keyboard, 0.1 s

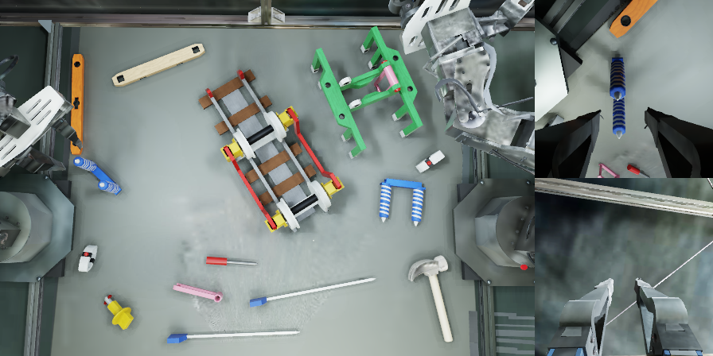R 151 441 326, -27 0 96, -13 -99 -4, 25. L -337 726 132, 20 97 -15, 68 -3 73, 36. Camera 845, 1 99 13, 100 -1 0

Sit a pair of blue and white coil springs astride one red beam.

-
